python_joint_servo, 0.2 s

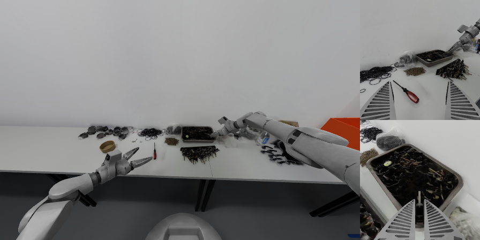R joints 10 -43 -66 -49 37 -25 47, 731 -259 81, 45 46 -77, 71 -70 -1, 17. L joints 84 19 -26 -121 -16 17 -48, 474 252 153, 78 -54 -31, -57 -82 1, 119. Base. Camera 49 25 672, 84 0 -54, 0 -100 0
right.servo_j([0.179, -0.745, -1.152, -0.849, 0.651, -0.443, 0.813])
right.gripper.move(0.017)
left.servo_j([1.466, 0.334, -0.462, -2.112, -0.287, 0.296, -0.843])
left.gripper.move(0.119)
base.move(0.000, 0.000, 0.000)

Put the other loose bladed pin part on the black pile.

right.servo_j([0.179, -0.750, -1.151, -0.857, 0.652, -0.446, 0.811])
right.gripper.move(0.013)
